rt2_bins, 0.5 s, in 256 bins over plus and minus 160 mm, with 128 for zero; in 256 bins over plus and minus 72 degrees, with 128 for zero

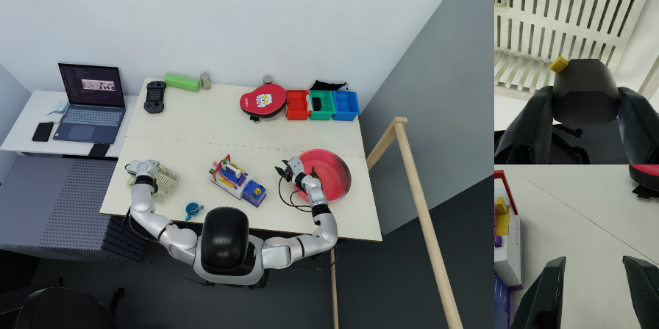R 378 -169 146, 67 67 -33, 71 -71 1, 38. L 262 359 82, -1 1 -100, -17 -98 0, 38. Camera -127 -45 1083, 47 1 -88, 6 -100 2

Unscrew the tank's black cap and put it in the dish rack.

0 128 128 128 128 128 128 132 128 127 96 128 128 128 181
